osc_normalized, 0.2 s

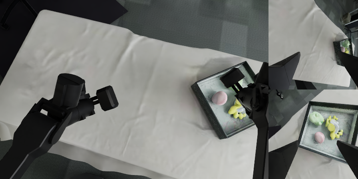R 567 -304 199, 48 -9 -87, -58 -78 -24, 86. L 411 141 246, 56 -28 -78, 34 -78 52, 86. Camera 269 -3 844, 32 8 -94, 25 -97 0

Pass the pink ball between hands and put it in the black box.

done
